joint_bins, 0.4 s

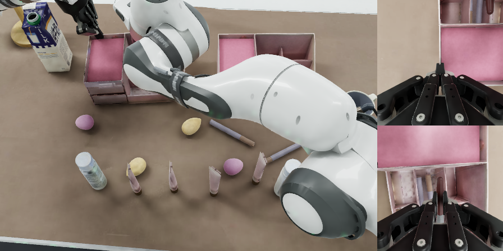R joints 39 57 10 -48 -12 128 -47, 638 210 103, 29 26 -92, 95 5 32, 11. L joints 7 29 -14 -87 -9 117 85, 702 346 114, 3 -26 -97, -99 -12 0, 3. Camera -5 -3 863, 50 8 -86, 9 -99 -4

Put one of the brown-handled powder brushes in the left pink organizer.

128 133 127 120 127 141 129 8 128 128 128 128 128 128 128 0
